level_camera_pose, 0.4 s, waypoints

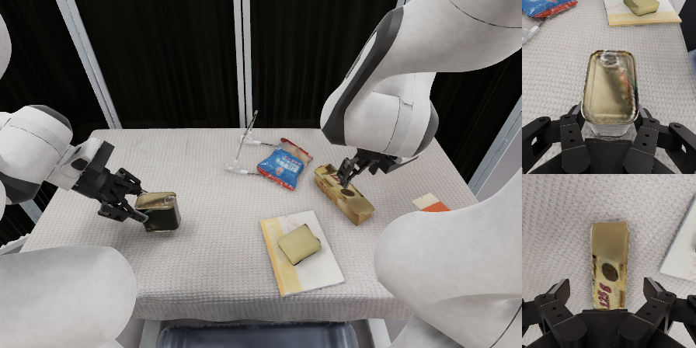R 233 556 572, -6 99 16, -87 2 -50, 85. L -291 580 505, 70 71 0, 4 -4 -100, 53. Camera 669, -1 69 73, 100 2 0
R558639393494599516413502450085 L427645376570571500504496400053

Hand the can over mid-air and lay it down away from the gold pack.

R558646393491598515411499454085 L425643377571571501502500400030
